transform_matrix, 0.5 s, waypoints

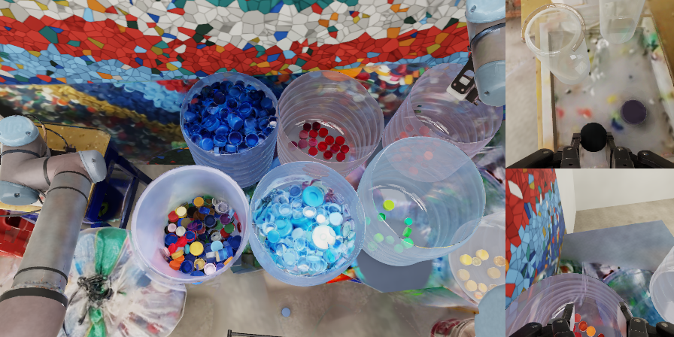R 615 -611 370, -12 -56 -82, -98 20 0, 50. L 778 558 60, 1 27 -96, 87 -48 -12, 29. Camera 299 41 1005, 37 -9 -92, -23 -97 0
right matrix: -0.165 -0.979 -0.116 0.615 -0.805 0.202 -0.558 -0.611 0.570 0.001 -0.821 0.370; gripper: 0.050
left matrix: 0.493 0.870 0.014 0.778 0.837 -0.478 0.266 0.558 0.238 -0.120 -0.964 0.060; gripper: 0.029

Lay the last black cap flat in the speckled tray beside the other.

right matrix: -0.164 -0.980 -0.116 0.615 -0.806 0.201 -0.557 -0.612 0.569 0.003 -0.823 0.370
left matrix: 0.488 0.873 0.010 0.776 0.840 -0.473 0.266 0.559 0.237 -0.121 -0.964 0.038; gripper: 0.000
